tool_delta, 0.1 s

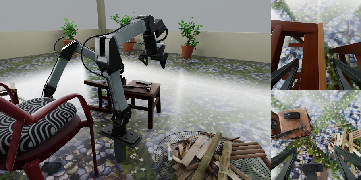R 106 206 878, 24 88 41, 84 2 -54, 98. L -137 440 1238, 21 76 62, 92 7 -39, 89. Camera 661, 0 37 93, 100 0 0

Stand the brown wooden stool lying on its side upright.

L495499519499498501499
